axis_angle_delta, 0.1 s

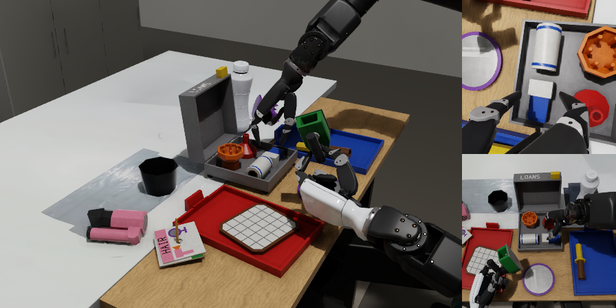R 486 4 69, -22 34 -91, 97 18 -17, 45, tips 22 63 204, 17 127 203, 3 68 134, -20 76 137, -43 84 138. L 328 140 155, 49 -58 65, 87 31 -38, 15, tips 7 92 183, 9 131 180, 20 97 133, 42 104 129, 65 111 125. Camera 57 906 578, 45 -76 -48, -86 -51 1

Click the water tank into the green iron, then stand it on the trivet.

right position: 0.0 0.4 -1.7; rotation: -0.90 0.44 0.01 0.2; gripper: 4.4; index: 0.0 -0.1 0.0
left position: 0.0 0.0 0.0; gripper: 0.5; thumb: 0.0 0.0 0.0; index: 0.0 0.0 0.0
